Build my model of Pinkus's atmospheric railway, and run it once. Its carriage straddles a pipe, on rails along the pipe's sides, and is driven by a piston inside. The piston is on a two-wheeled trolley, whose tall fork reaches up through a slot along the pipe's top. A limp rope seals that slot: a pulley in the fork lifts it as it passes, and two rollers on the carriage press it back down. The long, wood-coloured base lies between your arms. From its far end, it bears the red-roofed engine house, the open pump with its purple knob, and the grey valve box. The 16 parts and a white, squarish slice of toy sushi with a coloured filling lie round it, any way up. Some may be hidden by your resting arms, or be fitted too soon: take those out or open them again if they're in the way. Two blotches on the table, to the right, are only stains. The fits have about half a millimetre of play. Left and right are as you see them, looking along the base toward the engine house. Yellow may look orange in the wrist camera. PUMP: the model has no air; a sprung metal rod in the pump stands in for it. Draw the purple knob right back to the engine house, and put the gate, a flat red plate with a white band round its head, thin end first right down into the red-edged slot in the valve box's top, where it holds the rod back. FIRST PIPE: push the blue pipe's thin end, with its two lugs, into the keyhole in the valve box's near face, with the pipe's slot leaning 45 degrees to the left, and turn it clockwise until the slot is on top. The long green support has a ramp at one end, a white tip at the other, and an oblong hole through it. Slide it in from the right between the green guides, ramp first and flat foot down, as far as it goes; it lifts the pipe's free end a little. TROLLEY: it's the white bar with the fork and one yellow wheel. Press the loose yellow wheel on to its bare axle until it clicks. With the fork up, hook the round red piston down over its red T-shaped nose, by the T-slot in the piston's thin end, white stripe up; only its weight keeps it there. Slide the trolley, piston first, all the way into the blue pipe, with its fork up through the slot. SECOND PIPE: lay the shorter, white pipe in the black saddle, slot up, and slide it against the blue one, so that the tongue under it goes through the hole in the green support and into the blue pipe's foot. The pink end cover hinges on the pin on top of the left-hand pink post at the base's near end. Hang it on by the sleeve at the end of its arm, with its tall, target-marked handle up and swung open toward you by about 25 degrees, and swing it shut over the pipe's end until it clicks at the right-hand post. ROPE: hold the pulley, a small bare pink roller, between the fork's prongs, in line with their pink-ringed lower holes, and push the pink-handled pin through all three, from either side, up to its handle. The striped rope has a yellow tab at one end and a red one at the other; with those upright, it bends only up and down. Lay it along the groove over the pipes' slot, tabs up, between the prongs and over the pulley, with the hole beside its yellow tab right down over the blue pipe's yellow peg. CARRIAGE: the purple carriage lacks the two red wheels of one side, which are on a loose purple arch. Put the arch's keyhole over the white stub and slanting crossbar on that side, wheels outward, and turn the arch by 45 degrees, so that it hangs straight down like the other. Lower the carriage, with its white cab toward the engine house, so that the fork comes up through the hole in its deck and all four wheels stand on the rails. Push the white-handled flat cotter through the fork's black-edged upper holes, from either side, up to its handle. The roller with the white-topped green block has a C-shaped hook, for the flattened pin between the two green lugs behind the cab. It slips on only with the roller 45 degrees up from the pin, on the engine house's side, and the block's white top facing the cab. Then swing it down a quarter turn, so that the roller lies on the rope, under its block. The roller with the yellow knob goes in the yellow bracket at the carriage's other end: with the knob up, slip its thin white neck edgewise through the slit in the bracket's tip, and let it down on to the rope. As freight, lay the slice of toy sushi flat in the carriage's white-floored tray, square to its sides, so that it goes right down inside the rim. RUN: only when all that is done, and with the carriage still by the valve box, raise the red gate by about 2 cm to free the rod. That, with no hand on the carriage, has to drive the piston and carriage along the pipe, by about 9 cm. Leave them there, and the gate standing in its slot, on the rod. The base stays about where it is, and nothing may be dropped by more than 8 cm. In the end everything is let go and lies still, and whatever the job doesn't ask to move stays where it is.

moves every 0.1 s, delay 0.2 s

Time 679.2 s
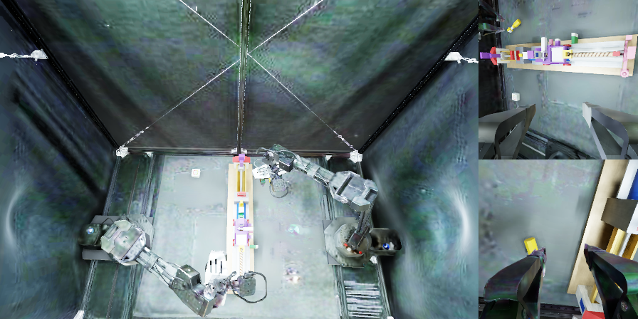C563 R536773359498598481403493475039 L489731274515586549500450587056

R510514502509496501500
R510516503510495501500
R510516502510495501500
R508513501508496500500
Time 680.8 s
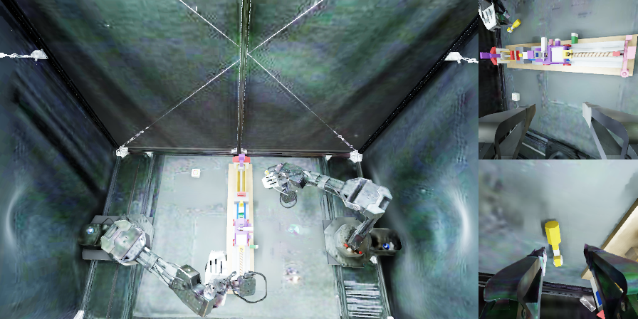C563 R545786365492599515406498465039 L489731274515586549500450587056

R505508497503497499500
R504508498503497499500
R505508498503497499500
R505509497504497499500
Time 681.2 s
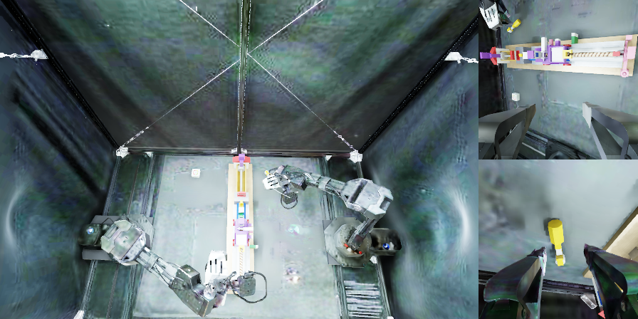C563 R546788366491598519407499464039 L489731274515586549500450587056

R505509497504497499500
R505508497503496499500
R505508498503496499500
R506508498503497499500
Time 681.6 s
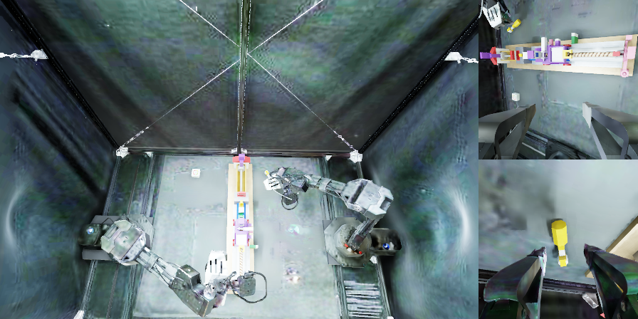C563 R547789366491597523407500463039 L489731274515586549500450587056

R505507497502497499500
R504506496
R503505497
R503504495
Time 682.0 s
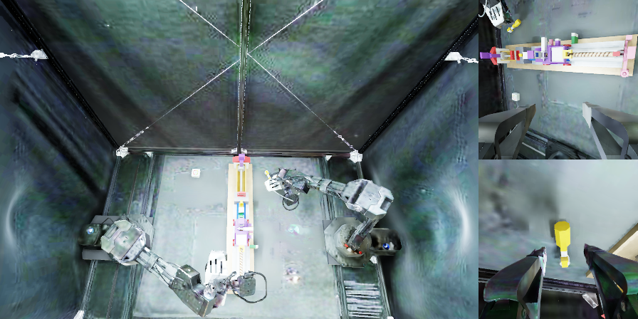C563 R547791367490596525408500462039 L489731274515586549500450587056

R503504496
R503504496
R501503497
R501503497
